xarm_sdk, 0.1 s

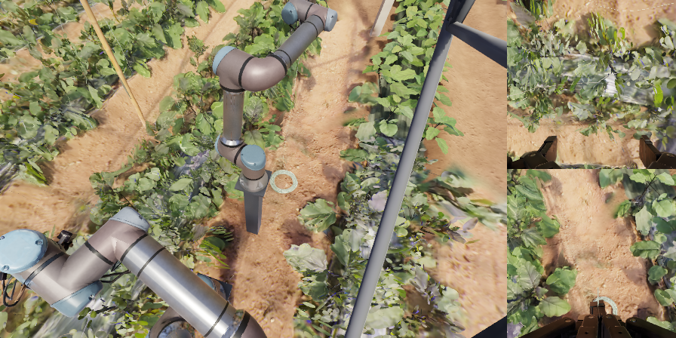R -77 -932 1223, -8 -25 -96, -94 33 -1, 2. L 366 362 1214, 46 -1 -89, -1 100 -1, 88. Camera -215 348 1941, 17 -52 -83, -95 -32 0
right.set_servo_cartesian([-76.9, -931.8, 1223.2, -179.7, -15.3, -109.5])
right.set_gripper_position(20)
left.set_servo_cartesian([365.9, 361.6, 1214.3, -179.2, 27.2, -178.9])
left.set_gripper_position(850)

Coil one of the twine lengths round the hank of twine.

right.set_servo_cartesian([-60.4, -922.8, 1208.2, -179.1, -14.2, -109.9])
right.set_gripper_position(0)
